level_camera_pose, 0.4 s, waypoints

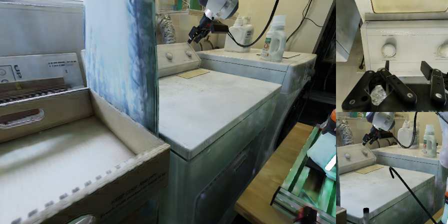R 151 76 1070, -45 76 47, -74 -2 -67, 68. Camera 258, 0 46 89, 100 0 0
R538519518455576547426498433068

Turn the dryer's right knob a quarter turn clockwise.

R540530530454575548428500431068
